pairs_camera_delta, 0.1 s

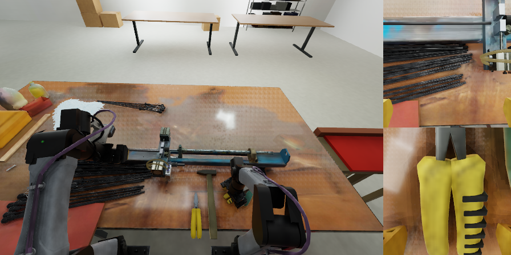R 198 345 764, -3 71 71, 48 63 -61, 76. L -301 99 562, 0 26 97, 100 2 -1, 93. Camera 799, 3 -70 -72

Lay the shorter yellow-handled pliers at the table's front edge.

R: position x=+0 y=+0 z=+3 rotation rx=-0.3 ry=-0.2 rz=-0.6 grip=-1 | L: position x=+0 y=+0 z=+0
